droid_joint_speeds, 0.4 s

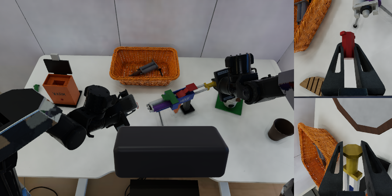R joints 13 119 -59 -14 -1 82, 461 -232 115, 70 14 -70, -65 -30 -70, 26. L joints -34 111 -32 -47 -8 34, 338 79 125, 62 -58 -53, -78 -45 -43, 15. Camera -39 20 694, 59 1 -80, 1 -100 0

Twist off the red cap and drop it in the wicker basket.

[0.00, -0.01, -0.01, 0.03, 0.00, -0.01, 0.58, 0.21, 0.34, -1.27, 1.33, 0.36, -0.90, 1.00]
